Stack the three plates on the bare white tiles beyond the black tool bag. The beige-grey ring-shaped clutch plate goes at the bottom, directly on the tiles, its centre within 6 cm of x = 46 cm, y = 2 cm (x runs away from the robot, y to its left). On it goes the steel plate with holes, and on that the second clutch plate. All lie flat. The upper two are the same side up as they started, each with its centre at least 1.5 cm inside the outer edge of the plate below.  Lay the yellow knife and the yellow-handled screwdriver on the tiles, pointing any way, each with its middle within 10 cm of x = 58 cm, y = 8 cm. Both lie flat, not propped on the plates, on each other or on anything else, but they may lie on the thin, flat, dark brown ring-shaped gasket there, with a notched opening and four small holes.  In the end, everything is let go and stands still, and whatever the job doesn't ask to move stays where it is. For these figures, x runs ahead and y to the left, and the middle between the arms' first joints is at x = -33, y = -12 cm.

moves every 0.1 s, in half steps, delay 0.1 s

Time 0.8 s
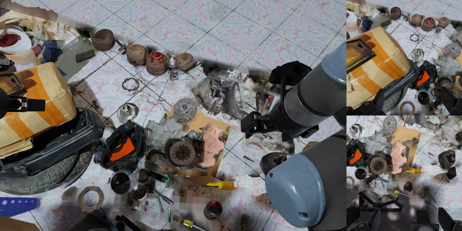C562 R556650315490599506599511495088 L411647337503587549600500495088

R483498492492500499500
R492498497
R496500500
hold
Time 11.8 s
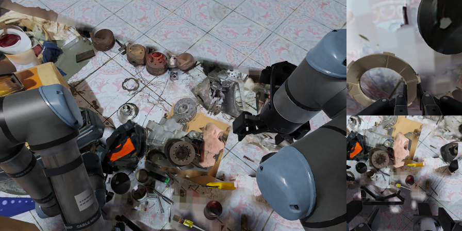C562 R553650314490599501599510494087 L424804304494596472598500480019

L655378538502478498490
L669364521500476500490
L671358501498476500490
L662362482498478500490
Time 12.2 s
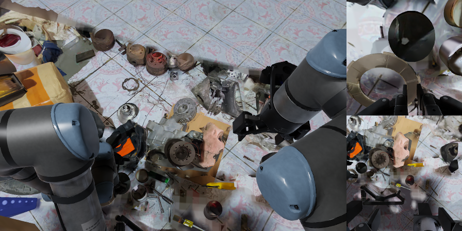C562 R553650314490599501599510494087 L441791309497596473599500489019

L639376472498482500490
L607404471498486500490
L570436478498492500490
L541462486
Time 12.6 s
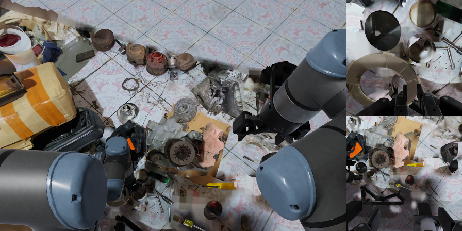C562 R553650314490599501599510494087 L459775306499596471600500498019

L523480492
L512490497
L506496501
L504498500
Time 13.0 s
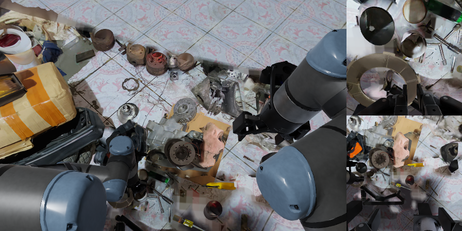C562 R553650314490599501599510494087 L462773305500596471600500498019

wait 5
L501500510500496500490
L507496535502490502490
L515492574504478502490
L525486621504466502490
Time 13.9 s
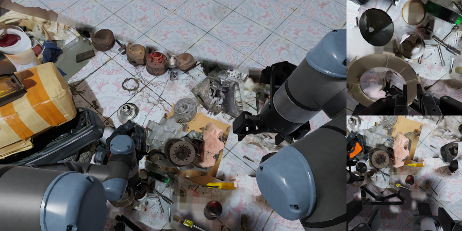C562 R553650314490599501599510494087 L462772307500596472600500500019

L535476668506452503490
L543466711506438503490
L550456745506426503490
L538462698504440500490
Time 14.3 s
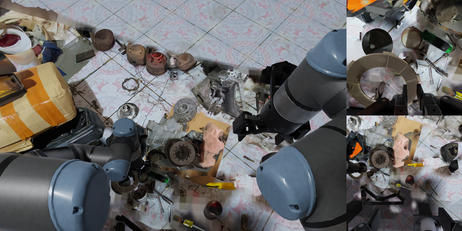C562 R553650314490599501599510494087 L466770325504597474598501518019

L541454715504434500490
L542444729502430500490
L547430755502420498490
L536442704500436498490
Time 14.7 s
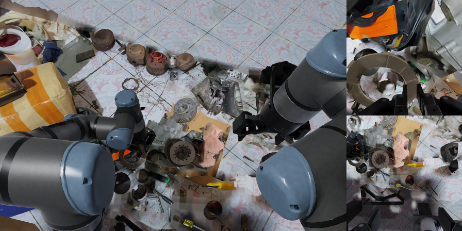C562 R553650314490599501599510494087 L472764352510597478589501545019

L537434710500432498490
L535428710498430496490
L537420718496424496490
L535414716496422496490
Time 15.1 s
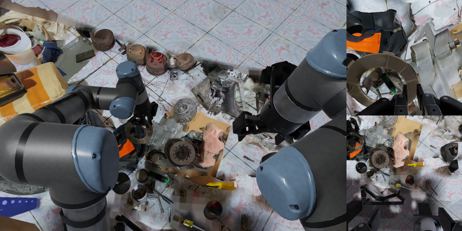C562 R553650314490599501599510494087 L477756379517597483573500569019

L530414700495426493490
L525422673495434493490
L520434638494446495490
L513452600496460496490
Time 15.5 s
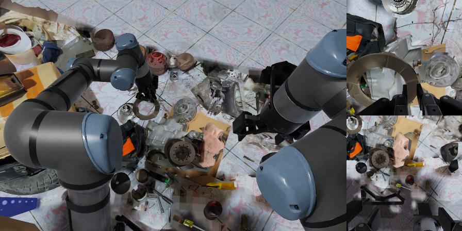C562 R553650314490599501599510494087 L481744405525596488546499589019

L508470563496474498490
L503484534498486498490
L500492518498492500490
L497498508
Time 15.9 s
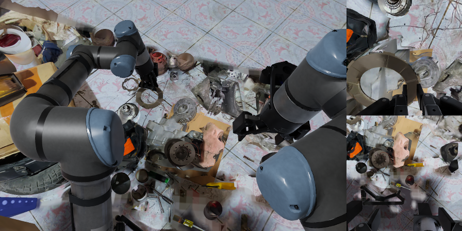C562 R553650314490599501599510494087 L482741412527596490537500593019

L498500504
L498502502
L496502500
L498502500
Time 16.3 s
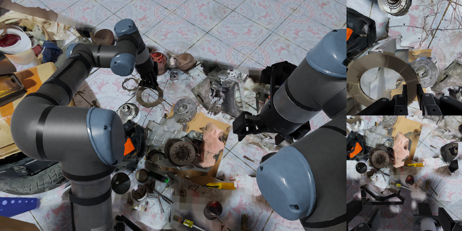C562 R553650314490599501599510494087 L482740413527596489536500593019

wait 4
L501514508500506500490
L503550530502518500490
L509604557502538502490
L515668584502558502490
L521732596502576502490
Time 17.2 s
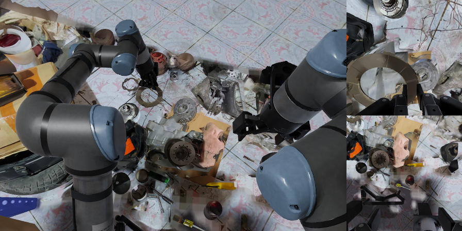C562 R553650314490599501599510494087 L482746416526596488541500591019

L519698576502564502490
L520732568500572500490
L521754554500578500490
L517706538498562500490
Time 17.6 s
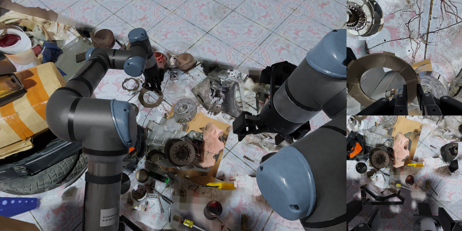C562 R553650314490599501599510494087 L484771427520596482566500576019

L518718526498564498490
L515704511498560498490
L512672503498550498490
L510624499498536498490
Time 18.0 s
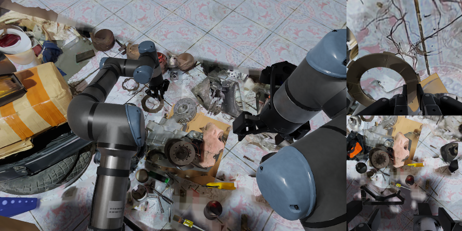C562 R553650314490599501599510494087 L486798431515596476583500555019

L506578497498522498490
L506542497498512500490
L504520498500506500490
L504508498
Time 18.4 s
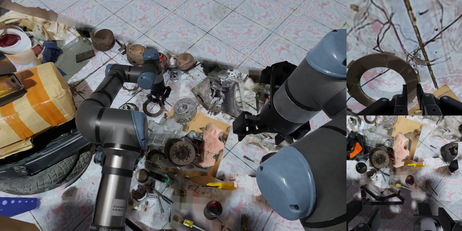C562 R553650314490599501599510494087 L487809431513596474589500545019

L504504498
hold
hold
hold
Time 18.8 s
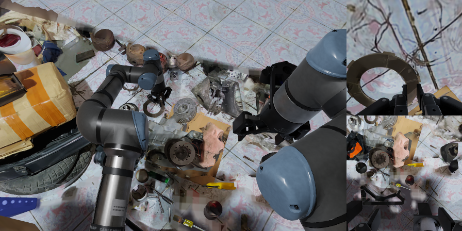C562 R553650314490599501599510494087 L487810431513596474590500544019

hold
hold
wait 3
L500496502
R500500500500500500460 L500504502
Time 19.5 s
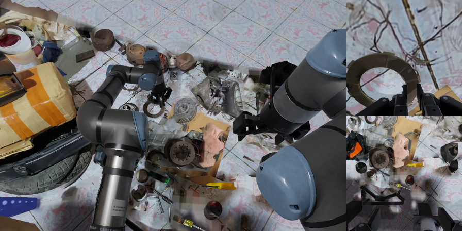C562 R553650314490599501599510494087 L487811430513596474590500544019

R500500500500500500460 L500510502
R500500500500500500460 L500514502
L500520502
R500500500500500500460 L498524500
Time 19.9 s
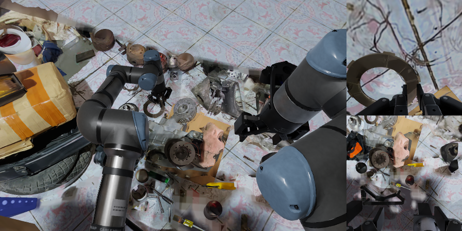C562 R553650314490599501599510494070 L487811430513596474590500544019

R500500500500500500472 L498522500
R500500500500500500487 L498516500500500500520
R500500500500500500488 L500512500500500500520
R500500500500500500493 L500508500500500500520
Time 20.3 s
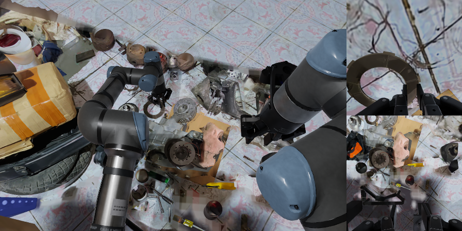C562 R553650314490599501599510494039 L487813430513596474590500544019

L500506500500500500520
L500504500500500500514
hold
hold
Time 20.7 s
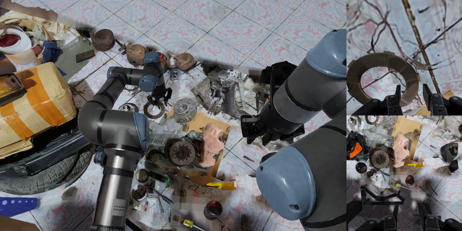C562 R553650314490599501599510494035 L487814430513596474590500544038

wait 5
L500496500
L500492500
L500490500
L500488500
L500486502
L500486502
L500486502
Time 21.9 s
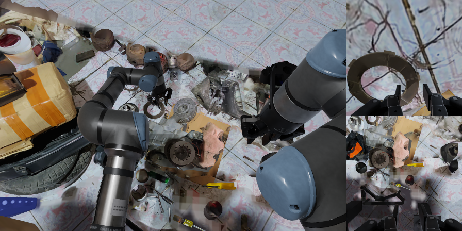C562 R553650314490599501599510494035 L487813430513596474590500544038

L500488500
L500488500
L500488500
L500488500
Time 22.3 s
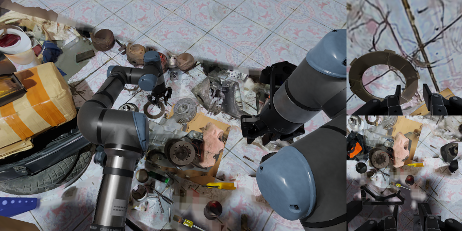C562 R553650314490599501599510494035 L487812430513596474590500544038

L500488500
L500488500
L500488500
L500488500
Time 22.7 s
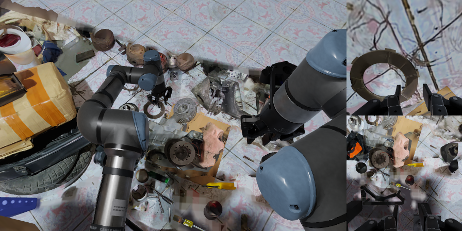C562 R553650314490599501599510494035 L487811430513596474590500544038

L500490500
L500492500
L500494500
L500494502
